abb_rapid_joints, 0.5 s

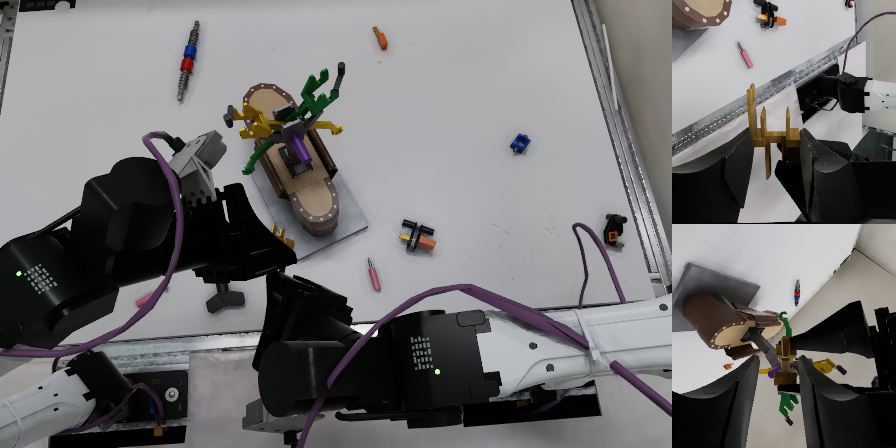R joints 92 75 65 -39 29 -79, 103 31 226, 46 58 -67, 15 69 71, 33. L joints -50 57 56 -37 12 -52, 142 40 233, 34 -72 -60, -22 -68 70, 39. Camera -30 -28 804, 33 -1 -94, -7 -100 -1
T_ROB_R: MoveAbsJ [91.5,75.2,65.1,-39.5,28.8,-78.7], vmax, fine, tool0;
T_ROB_R: g_MoveTo 33.2;
T_ROB_L: MoveAbsJ [-49.6,57.5,56.3,-37.0,11.8,-51.9], vmax, fine, tool0;
T_ROB_L: g_MoveTo 38.5;

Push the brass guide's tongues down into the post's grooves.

T_ROB_R: MoveAbsJ [90.8,76.5,64.6,-35.5,28.2,-79.7], vmax, fine, tool0;
T_ROB_R: g_MoveTo 32.8;
T_ROB_L: MoveAbsJ [-49.6,57.5,56.3,-37.0,11.8,-51.8], vmax, fine, tool0;
T_ROB_L: g_MoveTo 0.0;
